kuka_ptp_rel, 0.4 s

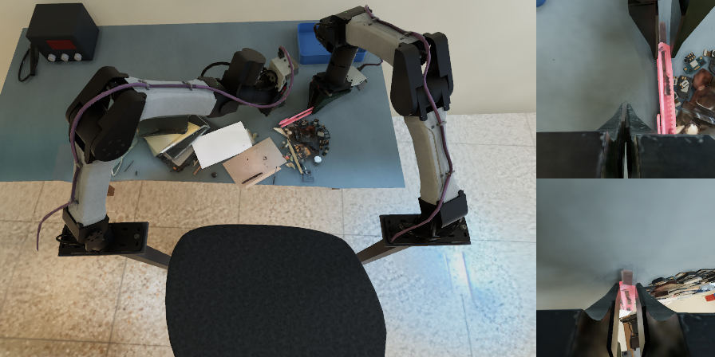R joints 24 142 118 -77 -17 85, 358 -152 12, -28 19 -94, -87 -47 17, 15. L joints -49 127 85 8 11 7, 361 -58 42, 39 -74 -55, -88 -48 1, 0. Camera -155 -13 780, 36 0 -93, -3 -100 -1

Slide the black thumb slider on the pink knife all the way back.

R: PTP_REL {A1 0.34, A2 -0.94, A3 0.49, A4 4.56, A5 3.71, A6 -0.20}
R: GRIP(0.0)
